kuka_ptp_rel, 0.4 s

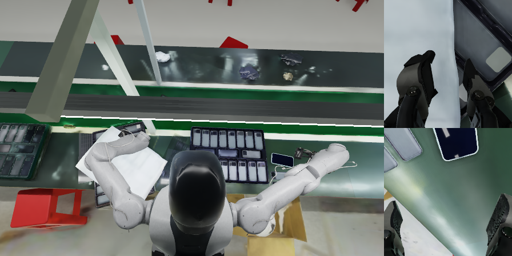R joints 21 -33 -110 -25 -55 -50 -63, 305 -733 164, 4 8 -100, 91 -42 0, 105. L joints -11 -48 53 -86 -108 37 36, 449 431 48, 27 45 -85, 86 -50 0, 32. Camera 54 9 1323, 37 0 -93, 3 -100 1

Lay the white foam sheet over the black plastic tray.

R: GRIP(105.7)
L: PTP_REL {A1 0.94, A2 -1.76, A3 1.44, A4 1.69, A5 -0.69, A6 -1.87, A7 -0.83}
L: GRIP(31.1)
